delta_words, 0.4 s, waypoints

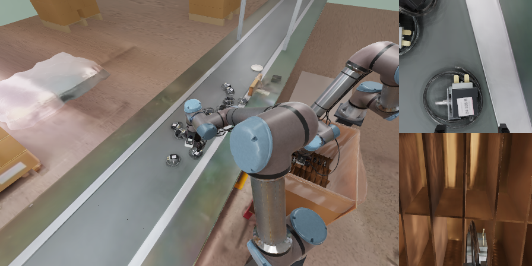R 618 1047 699, 20 93 32, -88 2 48, 8. L -38 862 648, 0 100 0, 69 0 -72, 49. Camera 958, -1 75 66, 100 2 0

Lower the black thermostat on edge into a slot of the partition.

R left 2 down 12 tipaway 0 close 7 L right 0 tipaway 0 close 1
